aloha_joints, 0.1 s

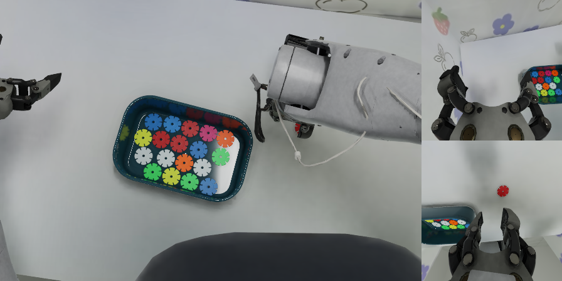R joints 25 -82 -54 -85 92 44 15, 415 -105 89, 2 -5 -100, -23 -97 4, 40. L joints 83 -84 -117 -118 61 -35 -69, 458 347 219, 79 -21 -57, -27 -96 -2, 121. Camera 187 30 1020, 19 1 -98, 5 -100 0
[1.448, -1.470, -2.044, -2.053, 1.072, -0.606, -1.213, 1.00, 0.435, -1.429, -0.946, -1.491, 1.609, 0.765, 0.268, 0.33]

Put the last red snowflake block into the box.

[1.448, -1.470, -2.044, -2.053, 1.072, -0.606, -1.213, 1.00, 0.406, -1.406, -1.010, -1.456, 1.488, 0.659, 0.363, 0.33]
